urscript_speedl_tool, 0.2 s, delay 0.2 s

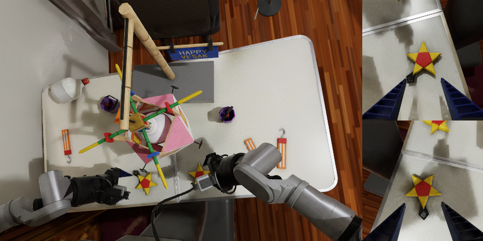R -58 828 -106, -54 81 -23, -39 0 92, 67. L -365 820 -150, 46 89 -5, -13 1 -99, 65. Camera 903, -19 98 12, 98 19 0

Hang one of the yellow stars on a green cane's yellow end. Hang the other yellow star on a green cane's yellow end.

speedl(in_tool([-0.006, 0.002, 0.051, 0.00, 0.00, 0.00]), a=5) # right
rq_move(87) # right
speedl(in_tool([-0.003, -0.003, 0.054, 0.00, 0.00, 0.00]), a=5) # left
rq_move(93) # left
